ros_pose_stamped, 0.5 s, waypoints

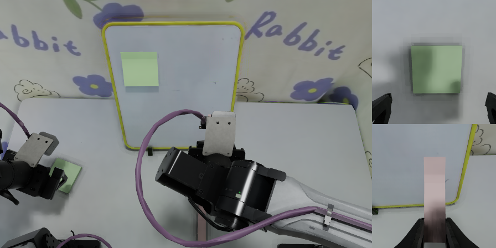R 229 -46 191, 69 -1 -72, -2 -100 -1, 18. L 183 352 85, 23 -9 -97, -32 -95 1, 89. Camera 53 7 728, 38 1 -92, 2 -100 0
right_pose: {position: {x: 0.2288, y: -0.0461, z: 0.1910}, orientation: {x: 0.928, y: -0.012, z: 0.373, w: 0.001}}
right_gripper: {position: 0.0184}
left_pose: {position: {x: 0.1835, y: 0.3518, z: 0.0851}, orientation: {x: 0.979, y: -0.163, z: 0.124, w: 0.024}}
left_gripper: {position: 0.0891}

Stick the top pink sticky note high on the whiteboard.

right_pose: {position: {x: 0.2961, y: -0.0465, z: 0.2356}, orientation: {x: 0.850, y: 0.004, z: 0.526, w: -0.010}}
right_gripper: {position: 0.0164}
left_pose: {position: {x: 0.1834, y: 0.3518, z: 0.0850}, orientation: {x: 0.979, y: -0.163, z: 0.124, w: 0.024}}
left_gripper: {position: 0.0896}
